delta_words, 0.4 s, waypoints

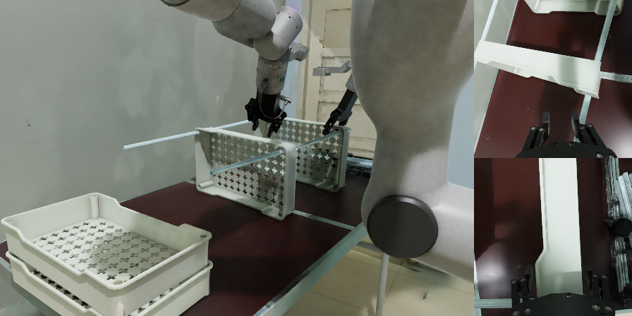R 290 224 1142, -32 90 29, 67 -1 75, 70. L 61 165 869, -5 77 64, 87 34 -35, 31. Camera 411, 0 26 96, 100 0 0

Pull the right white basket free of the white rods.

R down 1 tipaway 0 close 41 L open 1
